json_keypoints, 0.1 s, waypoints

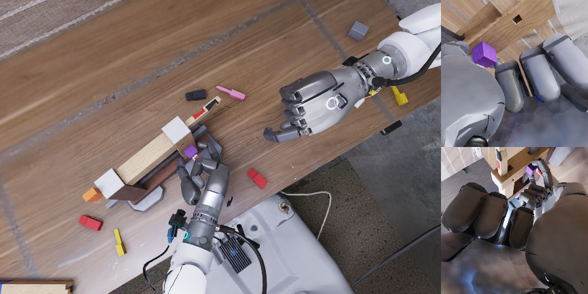R 458 -174 230, 23 48 -85, -14 -85 -52, 32, tips -23 -143 236, -19 -179 235, -4 -138 138, 19 -142 130, 32 -145 124. L 530 -6 121, 98 9 -18, 10 -99 6, 44, tips -52 141 230, -50 192 231, -18 138 131, 4 142 127, 22 145 123. Camera 386 2 768, 18 -11 -98, -54 -84 0
{"right": {"points": [430.4, -231.5, 332.0, 461.6, -152.0, 243.8, 454.2, -196.2, 216.8], "thumb": [-22.8, -143.0, 236.1], "index": [-19.1, -178.9, 235.2], "middle": [-4.0, -138.1, 138.4], "ring": [18.6, -141.9, 130.0], "little": [32.5, -145.1, 123.9]}, "left": {"points": [412.4, -16.0, 142.6, 533.0, -37.7, 122.7, 526.7, 26.0, 118.5], "thumb": [-51.9, 140.9, 230.4], "index": [-49.5, 192.1, 231.1], "middle": [-18.4, 138.3, 130.6], "ring": [4.3, 141.9, 127.0], "little": [22.4, 144.5, 123.3]}}

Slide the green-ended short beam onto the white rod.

{"right": {"points": [429.3, -230.4, 331.6, 461.4, -150.3, 243.9, 453.7, -196.7, 215.8], "thumb": [-22.7, -143.1, 236.0], "index": [-19.0, -178.5, 235.1]}, "left": {"points": [394.5, -18.2, 156.0, 515.6, -39.9, 136.4, 508.4, 26.3, 132.5], "thumb": [-51.8, 141.0, 230.4], "index": [-49.5, 192.0, 231.1], "little": [22.3, 144.7, 123.1]}}
